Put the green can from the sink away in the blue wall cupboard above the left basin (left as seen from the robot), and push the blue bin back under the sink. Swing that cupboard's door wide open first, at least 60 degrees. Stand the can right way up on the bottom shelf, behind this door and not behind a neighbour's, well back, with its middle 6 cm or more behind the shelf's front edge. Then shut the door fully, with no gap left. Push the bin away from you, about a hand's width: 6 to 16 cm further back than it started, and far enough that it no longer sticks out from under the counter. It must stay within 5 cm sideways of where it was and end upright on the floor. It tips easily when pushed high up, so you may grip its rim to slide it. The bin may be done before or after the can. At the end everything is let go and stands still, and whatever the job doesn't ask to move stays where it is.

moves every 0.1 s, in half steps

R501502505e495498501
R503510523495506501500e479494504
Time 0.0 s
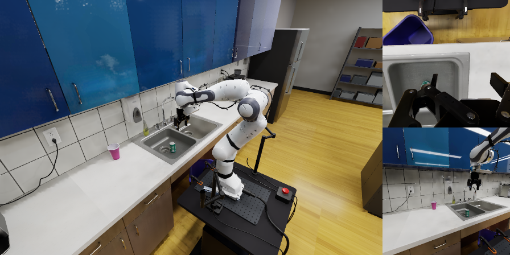C530 R483666531499600496438496422088e579585461

R507522551490512501500e457486510
R515538585484522504500e431480522
R523552623479528508500e405474539
R536566656476534514500e387472566
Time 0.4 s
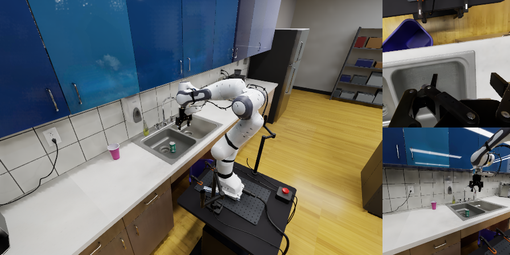C530 R487672541496599490429490430088e572583463

R555580683474540517500e380474594
R581594703473548522500e385482625
R611608714474552524500e401494653
R642622716478556526500e427506675
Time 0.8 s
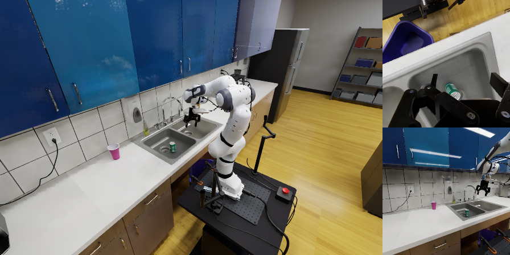C530 R502686567482596480416474452088e558581476

R605590657484540519500e454510638
R626596648488542521500e479522643
R648602640491548523500e504532644
R690618642496556526500e530544650
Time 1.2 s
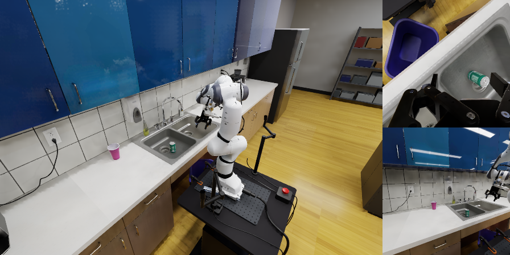C530 R524702588467592480410463477088e555583496

R655592607498542520500e532538616
R669602592500542521500e552546616
R664602576501542519500e566552606
R672606566503546518500e578556597
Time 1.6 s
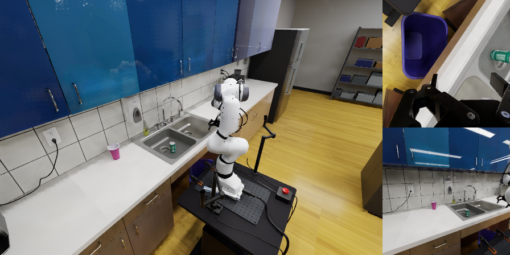C530 R552718599454588488411454500088e562589512

R670602551504542516500e582558585
R643586537505536515500e574552567
R594560530506524510500e554540546
R546530529506512506500e530524527
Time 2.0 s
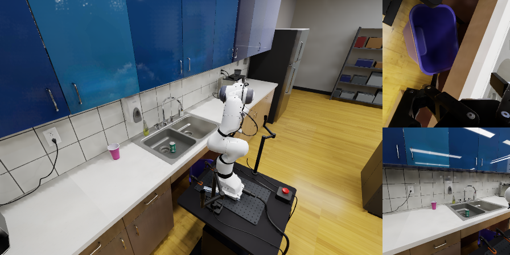C530 R574732601447585497416448516088e572595521

R512508528505504503500
R495494527
R496492523
R501492519
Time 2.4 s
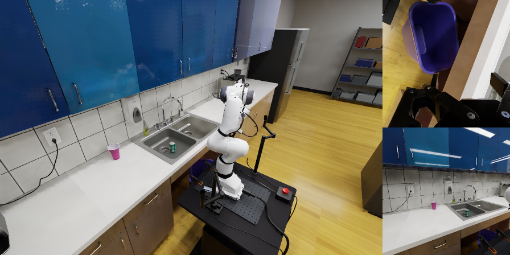C530 R574732602447585498416448516088e573597522

R503494515
R504496514
R502498508
R502500504
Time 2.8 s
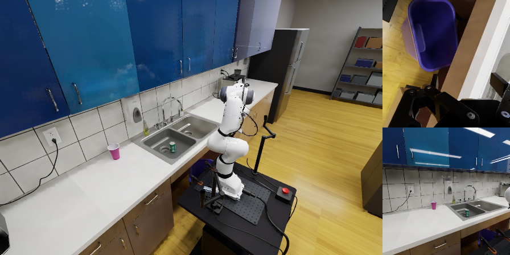C530 R574732604447585499416447516088e573597522

hold
hold
hold
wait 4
R500506504e501504505
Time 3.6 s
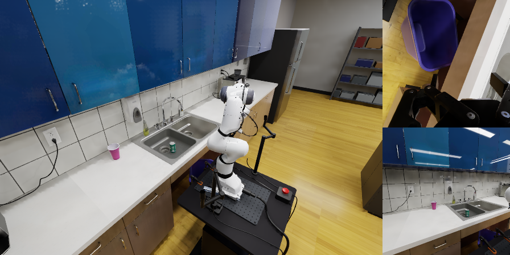C530 R574732604446584500417447516088e573597522

R503524511499498502500e507518523
R506550522495496504500e516542549
R509584533493492508500e523570576
R512622539489488510500e531604602
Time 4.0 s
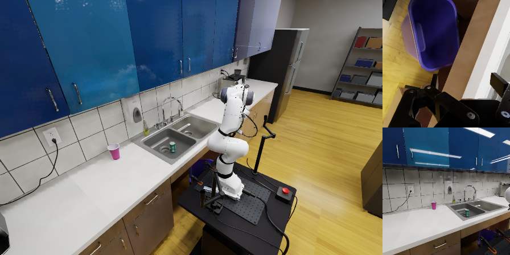C530 R575738607446584498417446515088e575602528

R511656541487484514500e535638618
R510686534486482515500e534668624
R509710524484480516500e531694620
R505726507484478516500e522714608
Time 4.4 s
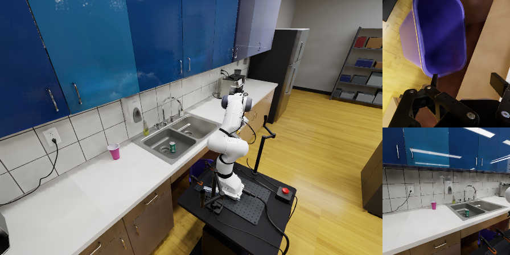C530 R576759610441580491419442512088e580619541

R498732492484478516500e515726590
R491730476485476514500e503728569
R487718462486476512500e493720547
R483696453487476511500e486704529
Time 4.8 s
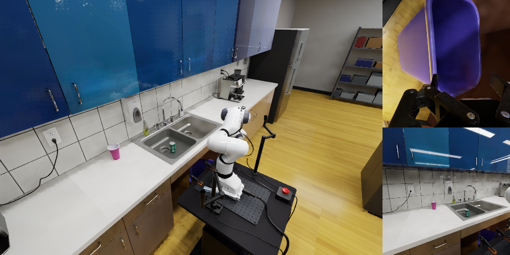C530 R574797604436573479424436508088e583652552

R484664451488478509500e481678512
R488626458491480507500e480642502
R495582474494484503500e480600498
R502542489495488501500e482558499
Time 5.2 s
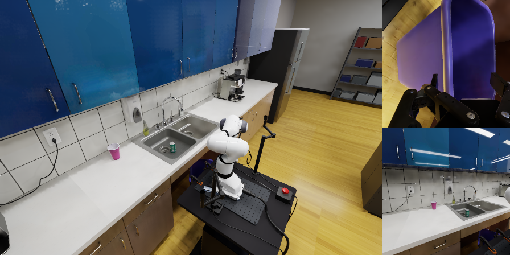C530 R570817597434570473426432506088e583672553

R504512500496492500500
R507496504497494498500
R508490502497494498500
R506492497495494497500
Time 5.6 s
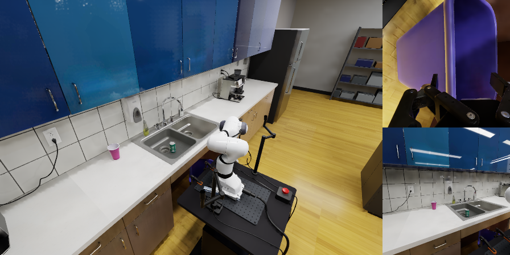C530 R571818598434570473427432505088e583675553

R504492493495494497500
R504496493495494497500
R500498496
hold
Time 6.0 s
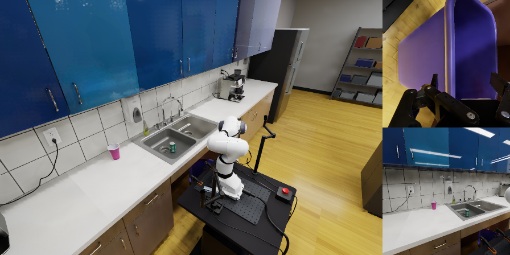C530 R571817597435570469426433503088e581675553

hold
hold
hold
hold
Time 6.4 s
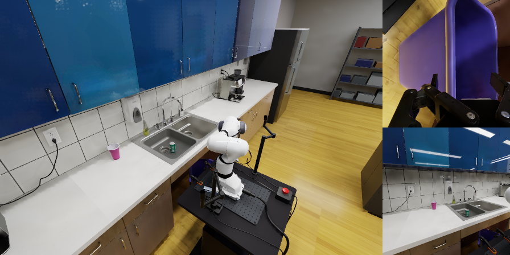C530 R571817597436570469426433503088e580675553

hold
hold
hold
R485524494500502500487
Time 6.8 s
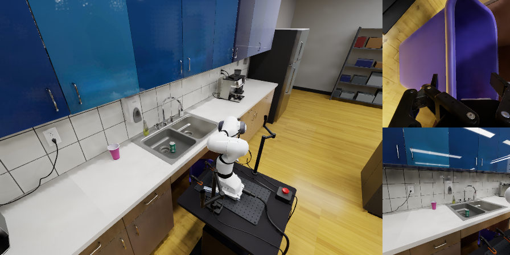C530 R571818597436570469426433504087e580676553

R470550487500500500487
R461566484502500501489
R458574485
R464572490
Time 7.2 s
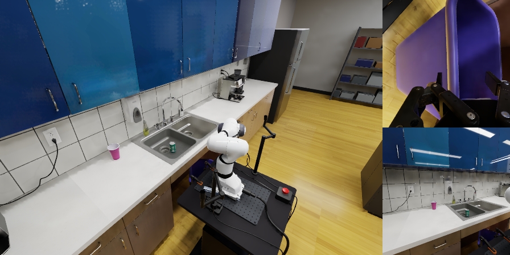C530 R566825593434568468427432505074e579681552

R472562497
R477550503
R483540506505498496500
R486534508
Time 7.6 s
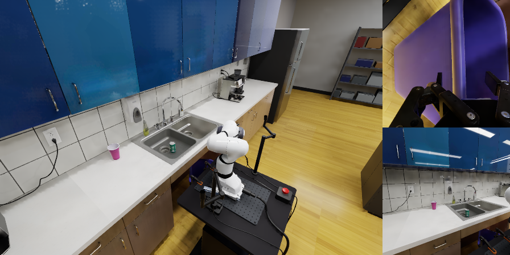C530 R563831592434568467427432505074e578687551

R489530507
R489528507
R490526506
R490528506
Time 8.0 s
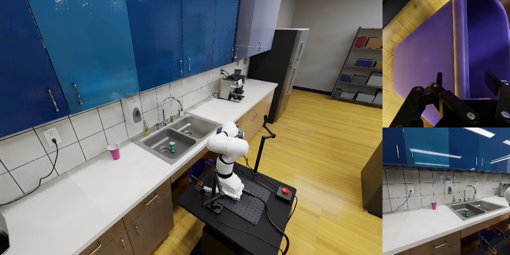C530 R562833592434568467427432504074e577689551

R491524507
R493520508503500495460
R496516507503500495460
R498512508503500495460e504502498
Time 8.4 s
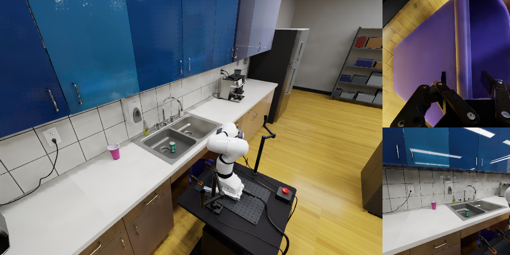C530 R561835591434568467427432505057e577691550

R498510508505500496460
R499510506505500496460
R501506503502500497460
R504502498501500498468
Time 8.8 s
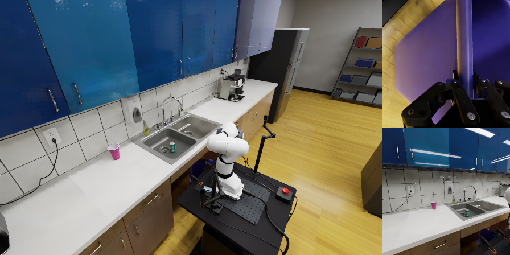C530 R560836593436570468426433503025e577691550

R502500497500500500476
R502500497500500500476
R502500497500500500476
R502500497
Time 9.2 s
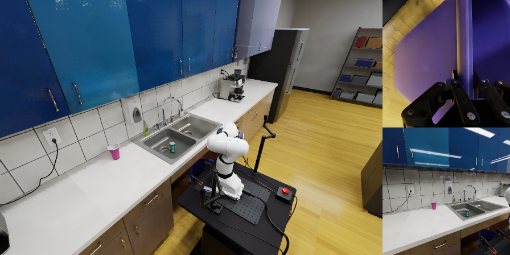C530 R560836593436570468426433503025e577691550

R502500497
R502500497
R502500497
R502500497
R502500497
R502500497
R502500497
R502500497
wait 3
R486494501501510503490
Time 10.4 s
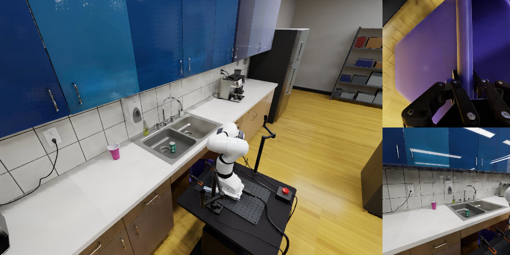C530 R561836593435570469426433504025e578691550

R468492502500520507490
R457492502500526507490
R447490504500530507490
R434490505500532507490
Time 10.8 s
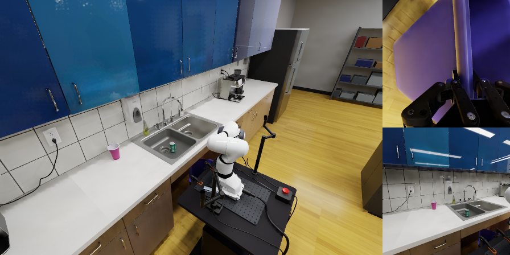C530 R560836593433570475426433511025e580688550

R424490507499532509490
R418490510499534509490
R420488513500534507490
R421490516500534507490
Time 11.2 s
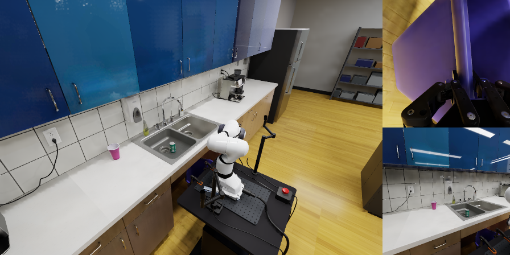C530 R554836592430569483428433519025e580684551

R422490519500534507490e496480507
R411490522500540507490
R412492523500538507490
R421494523501534505490
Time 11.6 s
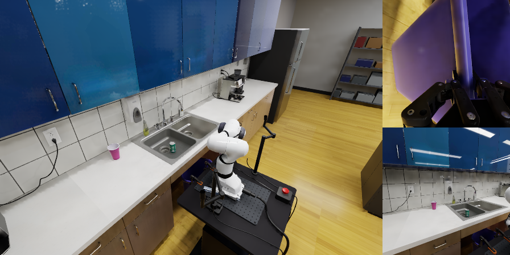C530 R546836592428569492432433530025e580682552

R428494525502534504490
R418494529501540505490e491492504
R425496525501532505490e485498505
R441498526502526504490
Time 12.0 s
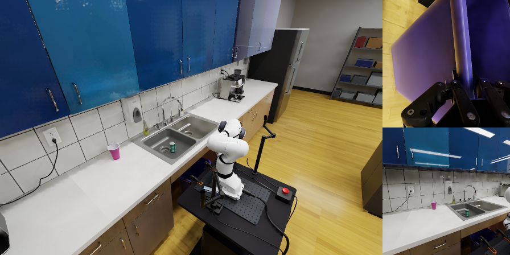C530 R537836593427568503438432540025e580681552

R461498523503518502490
R467502525503516502490
R470504524503514499490
R470506524503516499490
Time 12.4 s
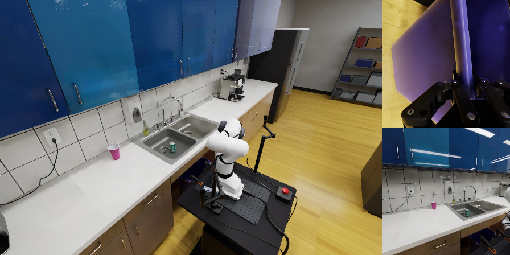C530 R533836593427568507440432543025e580681553

R467512525504516498490
R470512524504516498490e474510505
R478512522504514498490e475510504
R482514522503510499490
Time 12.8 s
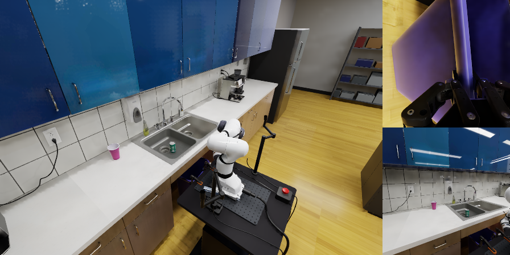C530 R530836594428569511442433546025e579680553

R488514521501506498490
R488516521e480512502
R500500500500500500490
hold
R500498500
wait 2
Re500498500
Re500498500
hold
R495498504
R490496508
R487496511
R482496515
R478496517
R473494522
R473494522e470498508
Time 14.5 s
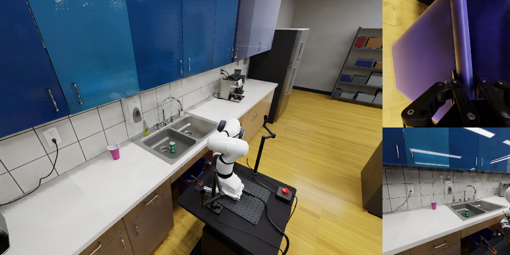C530 R529836594429569511442433546025e578680553

R474496520e470498508
R477496519
R478498517
R482498515
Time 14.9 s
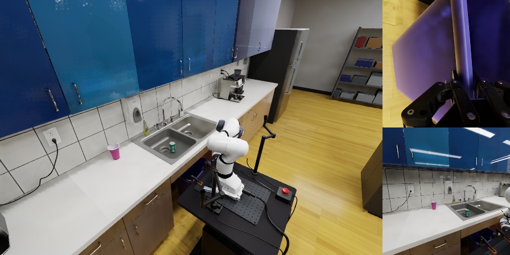C530 R528835595429570510441434546025e576679554

R483498513
R483500513
R483500513
R483500513
R486500512
R486500512
R486500512
R485500514501514503490
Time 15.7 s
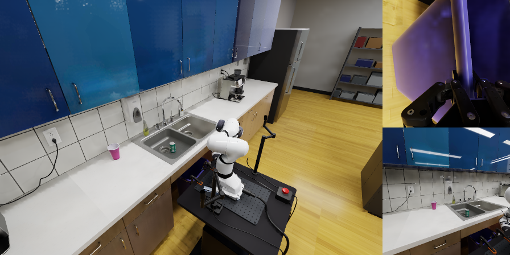C530 R528835595429570511441434547025e576679554

R485502514501526503490
R489502515501526503490
R495502516502518501490
R507502520502512501490
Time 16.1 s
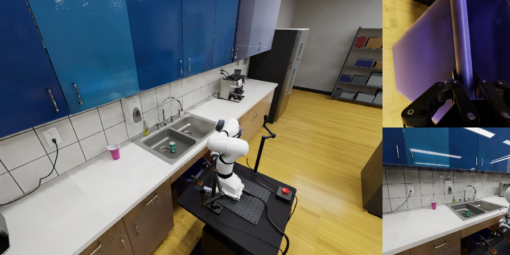C530 R524835594429569514445434551025e575679554

R513502521503510499490
R515502522503510499490
R515502522503510499490
R513502521504510500490
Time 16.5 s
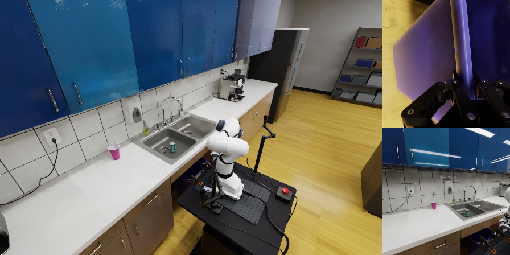C530 R525836595430570516446434552025e576680554

R509500519504508500490
R509500517504504500490
R507500516
R507500516
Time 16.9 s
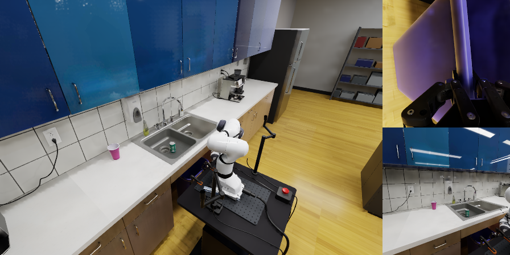C530 R525836595430569517447434553025e577680553

R505498515
R505498512
R501498510
R500498507
